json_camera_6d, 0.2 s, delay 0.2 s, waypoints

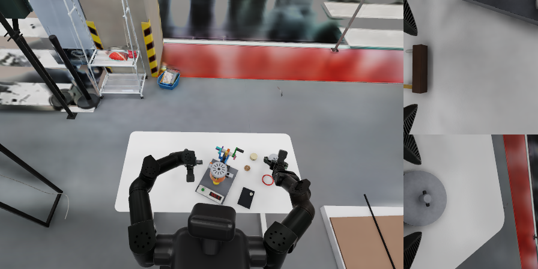R 510 170 1579, 21 -23 95, 95 27 -15, 96. L -74 199 1540, -2 22 98, -100 2 -3, 96. Camera 1399, 2 -56 -83
{"right": {"position": [0.510, 0.170, 1.579], "rotation": [0.222, -0.934, -0.281, 0.951, 0.271, -0.147], "gripper": 0.096}, "left": {"position": [-0.074, 0.199, 1.540], "rotation": [0.021, 0.976, -0.218, -0.999, 0.015, -0.028], "gripper": 0.096}}

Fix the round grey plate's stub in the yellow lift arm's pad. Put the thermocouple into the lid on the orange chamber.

{"right": {"position": [0.512, 0.168, 1.591], "rotation": [0.210, -0.938, -0.276, 0.956, 0.257, -0.145], "gripper": 0.096}, "left": {"position": [-0.074, 0.202, 1.550], "rotation": [0.021, 0.975, -0.220, -0.999, 0.015, -0.029], "gripper": 0.096}}
